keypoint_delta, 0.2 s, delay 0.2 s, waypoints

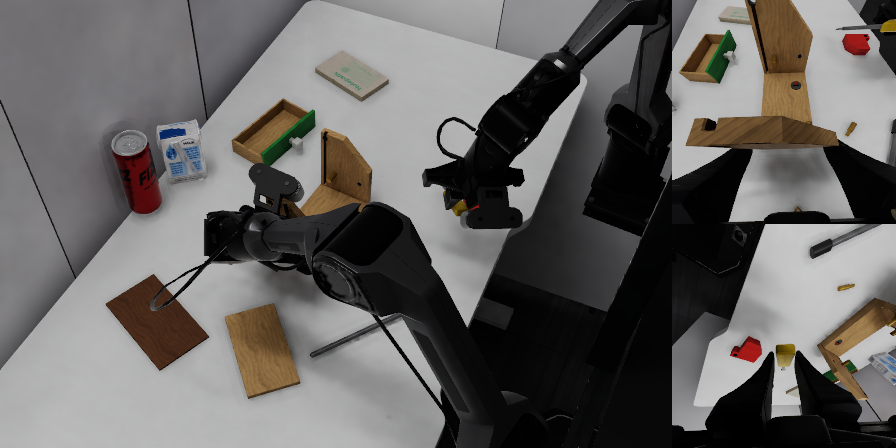R 180 911 803, -17 95 25, -98 -14 -13, 21. L -68 956 767, 34 75 58, 87 0 -50, 88. Camera 1023, 0 77 64, 100 0 0

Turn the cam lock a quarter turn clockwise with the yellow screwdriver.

R481450532470504419499503432 L499500500496500503508500497
